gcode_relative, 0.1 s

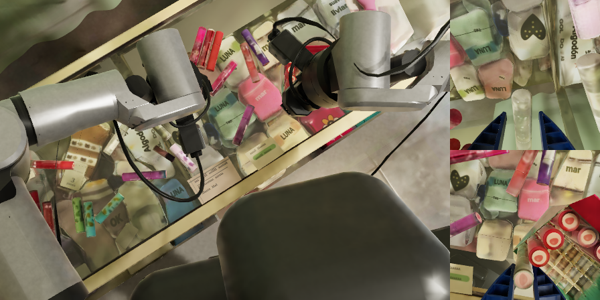R 344 -152 79, 23 14 -96, 51 -86 0, 16. L 401 66 16, 17 2 -98, -13 99 0, 31. Camera 106 40 950, 18 -4 -98, -23 -97 0

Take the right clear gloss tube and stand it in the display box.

T1 G91 G1 X0.0 Y0.0 Z0.0 A0.0 B0.0 C0.0 S0.3
T2 G91 G1 X-1.5 Y0.2 Z-1.2 A-0.1 B0.2 C0.1 S32.1
